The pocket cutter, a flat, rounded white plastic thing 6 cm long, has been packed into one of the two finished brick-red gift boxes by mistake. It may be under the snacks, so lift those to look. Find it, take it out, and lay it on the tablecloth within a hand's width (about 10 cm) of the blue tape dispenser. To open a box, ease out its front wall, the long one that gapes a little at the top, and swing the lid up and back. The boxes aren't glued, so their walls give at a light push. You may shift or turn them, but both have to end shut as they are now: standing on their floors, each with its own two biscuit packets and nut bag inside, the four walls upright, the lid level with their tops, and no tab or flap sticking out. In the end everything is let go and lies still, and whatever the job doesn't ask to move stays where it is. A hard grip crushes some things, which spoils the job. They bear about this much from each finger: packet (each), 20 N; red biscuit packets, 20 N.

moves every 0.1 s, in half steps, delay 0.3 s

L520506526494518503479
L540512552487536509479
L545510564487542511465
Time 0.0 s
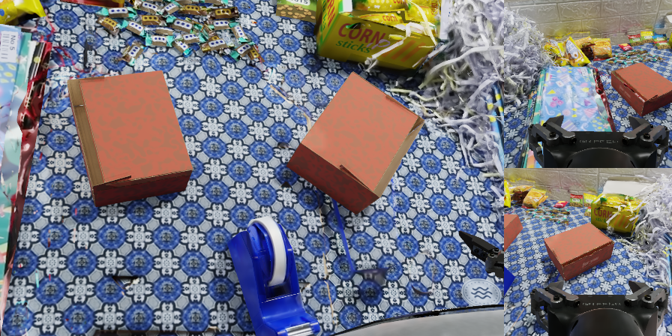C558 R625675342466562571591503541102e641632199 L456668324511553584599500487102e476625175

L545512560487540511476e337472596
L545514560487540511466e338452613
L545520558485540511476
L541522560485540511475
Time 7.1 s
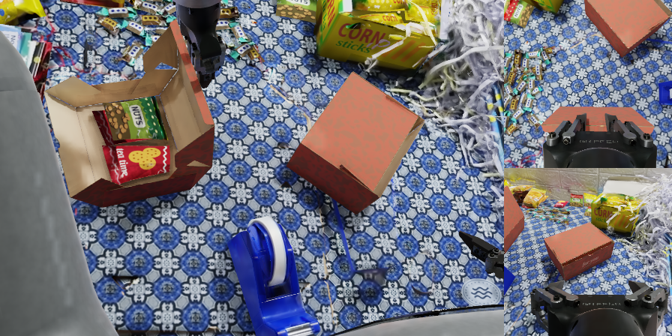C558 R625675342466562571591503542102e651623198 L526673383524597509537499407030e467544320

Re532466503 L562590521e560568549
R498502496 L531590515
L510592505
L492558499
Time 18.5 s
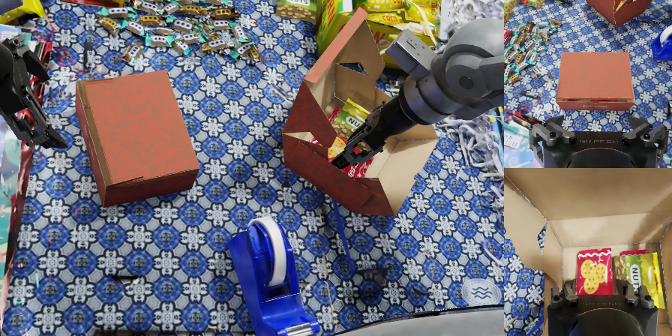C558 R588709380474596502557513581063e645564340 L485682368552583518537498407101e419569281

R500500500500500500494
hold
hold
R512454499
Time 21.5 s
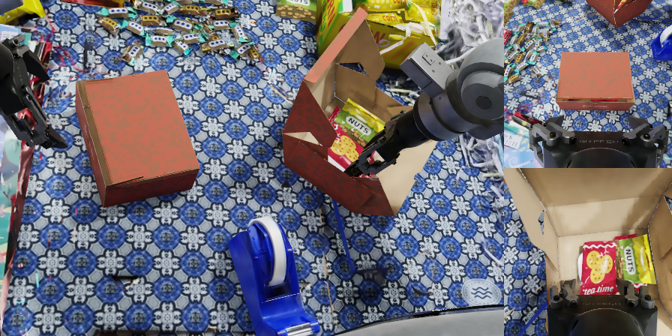C558 R594707377479597511562504578065e648558337 L485682368552583518537498407101e419569281

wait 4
R500500502
R502500504498502500500
R500504502
R498508502
R496508498
R498508500
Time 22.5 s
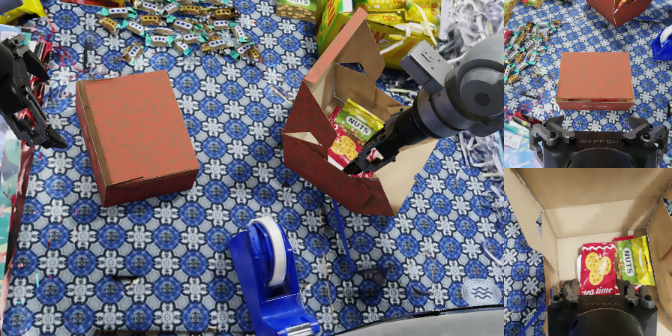C558 R594707378480597511563504578065e648559337 L485682368552583518537498407101e419569281

R496506498
R496506496
R498502498500500502495
R498500498500500502495
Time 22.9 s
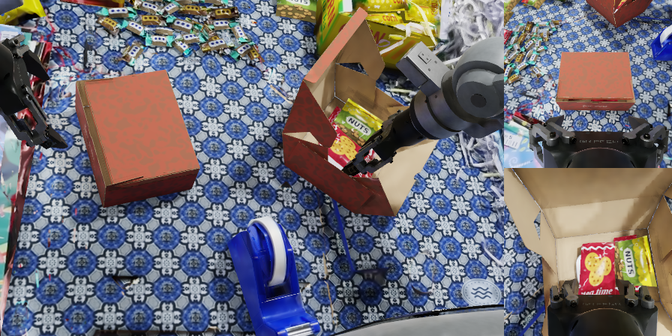C558 R593708378480597511563505577066e647560337 L485682368552583518537498407101e419569281

R500500498500500500491
R502500498500500500491
R500500498500500500491
R500500498500500500492
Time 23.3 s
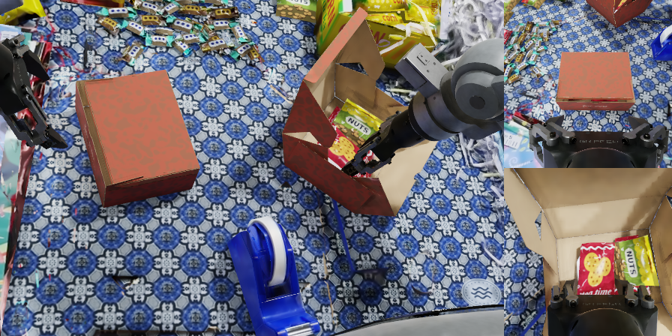C558 R593709377479597511563505578061e647560338 L485682368552583518537498407101e419569281

R500500498500500500493
R502500498500500500495
R502500498500500500495
R502500500500500500506
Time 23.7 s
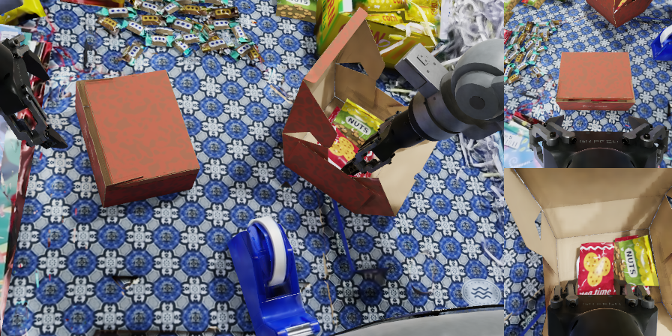C558 R593708377479597511563505578056e647560338 L485682368552583518537498407101e419569281

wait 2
R510462495
R519422488
R521400490500498502500
R521402488
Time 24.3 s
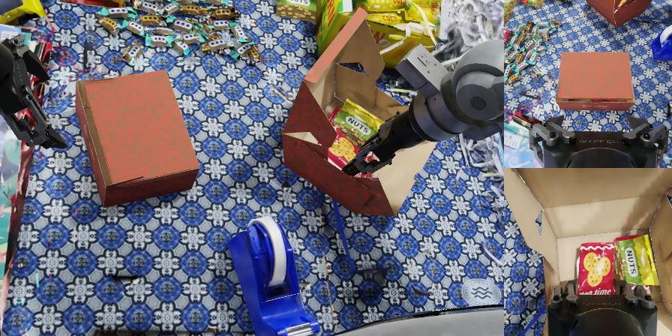C558 R594707377479597511563505578056e648558336 L485682368552583518537498407101e419569281

R529406488
R529406486
R519444492
R504480500e495480490
